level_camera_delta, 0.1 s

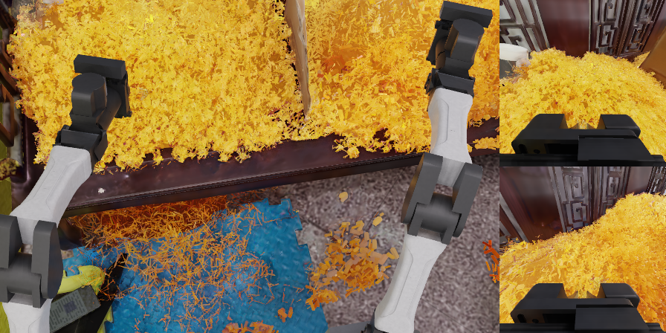R 414 1128 745, 22 42 88, 97 0 -24, 16. L -268 1157 645, 16 44 88, 99 -1 -17, 14. Camera 1562, 0 93 38, 100 0 0

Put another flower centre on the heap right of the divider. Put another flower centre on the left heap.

R503489511509502498519 L502492511508499500518
